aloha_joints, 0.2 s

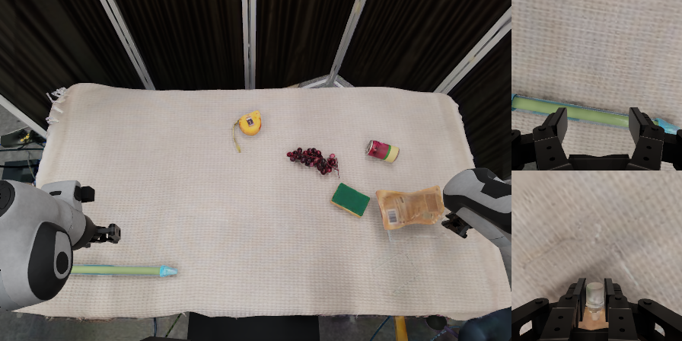R joints -18 17 -14 -131 11 148 36, 456 -532 86, 2 2 -100, -86 52 -1, 16. L joints 23 -26 -5 -167 -2 142 -39, 316 359 159, 1 2 -100, 24 -97 -2, 56. Camera 232 -10 867, 39 2 -92, 8 -100 1
[0.398, -0.447, -0.083, -2.910, -0.034, 2.478, -0.675, 0.65, -0.314, 0.299, -0.241, -2.281, 0.184, 2.575, 0.632, 0.19]

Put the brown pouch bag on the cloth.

[0.355, -0.398, -0.062, -2.872, -0.037, 2.475, -0.551, 0.66, -0.230, 0.199, -0.263, -2.394, 0.103, 2.585, 0.771, 0.00]
